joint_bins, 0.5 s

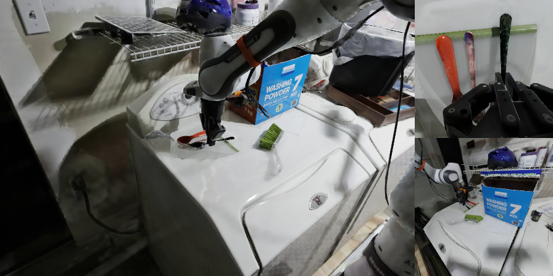R joints -9 16 18 -121 -6 136 -70, 562 87 35, -2 0 -100, -99 10 2, 8. Camera 5 511 539, 66 -48 -57, -57 -82 3

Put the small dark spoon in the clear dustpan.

128 130 128 128 127 130 129 8
